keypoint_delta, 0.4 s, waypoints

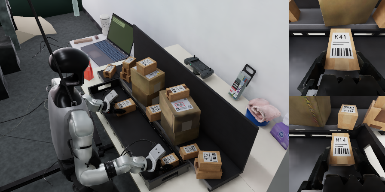R 90 966 725, 79 44 43, 48 0 -88, 44. L -129 965 1073, 76 49 42, 48 0 -88, 56. Camera 994, -1 64 77, 100 1 0

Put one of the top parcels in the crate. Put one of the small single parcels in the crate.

R500500500494500511506500489 L500500500506500489494500511
